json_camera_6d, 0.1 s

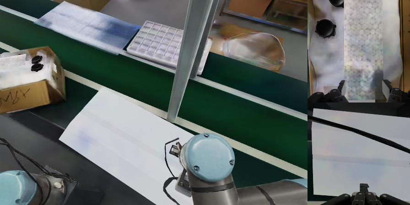R 114 187 560, 7 33 94, -91 -37 20, 0. L -723 -140 673, -1 50 86, 28 83 -48, 69. Camera 759, 1 -50 -87
{"right": {"position": [0.114, 0.187, 0.560], "rotation": [-0.418, 0.868, -0.269, -0.906, -0.374, 0.200], "gripper": 0.000}, "left": {"position": [-0.723, -0.140, 0.673], "rotation": [0.959, -0.241, 0.151, 0.284, 0.830, -0.480], "gripper": 0.069}}

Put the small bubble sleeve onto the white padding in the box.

{"right": {"position": [0.113, 0.185, 0.559], "rotation": [-0.417, 0.870, -0.264, -0.906, -0.375, 0.198], "gripper": 0.000}, "left": {"position": [-0.740, -0.120, 0.693], "rotation": [0.959, -0.240, 0.152, 0.284, 0.830, -0.480], "gripper": 0.029}}
